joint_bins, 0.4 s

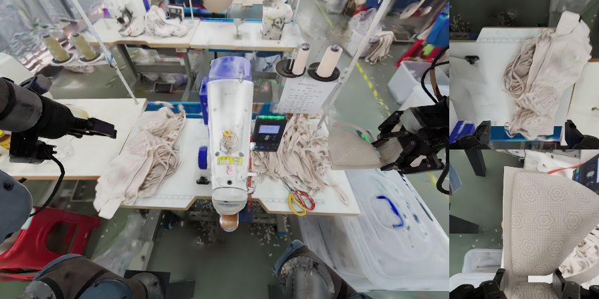R joints 47 -117 104 -79 -80 42, 342 -374 372, 15 10 -98, 98 9 16, 60. L joints 72 -126 112 -102 -81 -14, 371 362 408, 47 1 -88, 1 100 1, 88. Camera 77 -1 754, 59 5 -81, 4 -100 -3

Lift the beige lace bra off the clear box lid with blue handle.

162 138 92 147 132 149 57 128 128 128 128 128 128 255
